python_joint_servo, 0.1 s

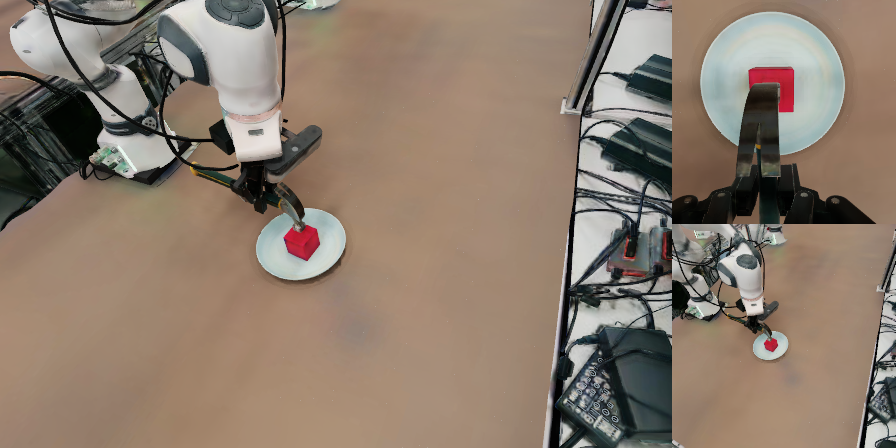R joints -3 8 -11 -132 1 130 -6, 456 -119 119, -17 1 -99, -13 -99 1, 15. Camera 851 -531 646, -34 57 -75, 91 41 -11
arm.servo_j([-0.057, 0.136, -0.189, -2.309, 0.011, 2.270, -0.112])
arm.gripper.move(0.015)

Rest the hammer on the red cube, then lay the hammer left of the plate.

arm.servo_j([-0.060, 0.160, -0.189, -2.304, 0.020, 2.289, -0.122])
arm.gripper.move(0.000)
